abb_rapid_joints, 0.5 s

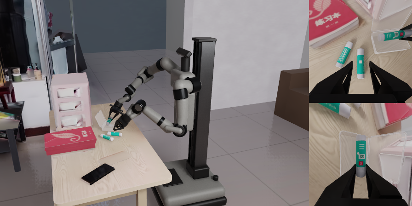R joints -39 58 -56 -125 8 53 -16, 523 -151 57, 56 14 -82, 81 -30 50, 24. L joints 2 14 -24 -136 17 80 7, 509 16 59, 61 -35 -71, -50 -87 0, 44. Torso joints 391. Base. Camera 719 1643 824, -26 -90 -34, -96 28 0
T_ROB_R: MoveAbsJ [-39.4,58.2,-56.0,-125.0,8.1,53.2,-16.3], vmax, fine, tool0;
T_ROB_R: g_MoveTo 24.2;
T_ROB_L: MoveAbsJ [1.9,14.0,-24.2,-135.7,16.8,79.6,6.7], vmax, fine, tool0;
T_ROB_L: g_MoveTo 43.7;
Set_torso [391.4];
Set_base [0.0,0.0,0.0];

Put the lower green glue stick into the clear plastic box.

T_ROB_R: MoveAbsJ [-39.4,53.5,-56.8,-117.5,4.0,52.0,-18.5], vmax, fine, tool0;
T_ROB_R: g_MoveTo 11.8;
T_ROB_L: MoveAbsJ [4.5,14.6,-25.3,-133.3,11.0,75.6,2.9], vmax, fine, tool0;
T_ROB_L: g_MoveTo 45.0;
